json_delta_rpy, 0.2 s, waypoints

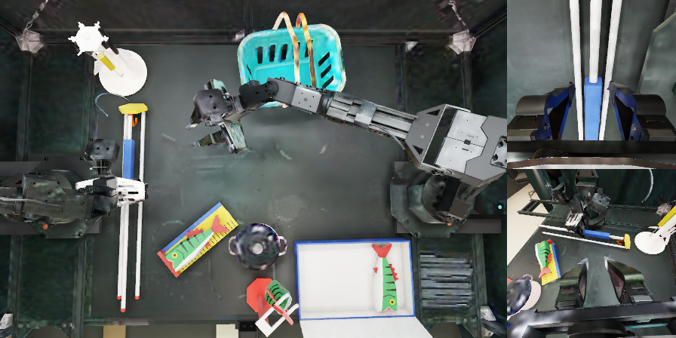R 135 114 184, -31 80 -52, 94 35 -2, 29. L 25 304 50, 18 -1 -98, -1 100 -2, 40. Camera -1 3 888, 9 -1 -100, 0 -100 1

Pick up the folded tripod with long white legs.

{"right": {"grip": 0.50}, "left": {"position": {"x": 0.0, "y": 0.2, "z": -3.1}, "rotation": {"roll": 0.1, "pitch": -0.1, "yaw": -0.2}}}
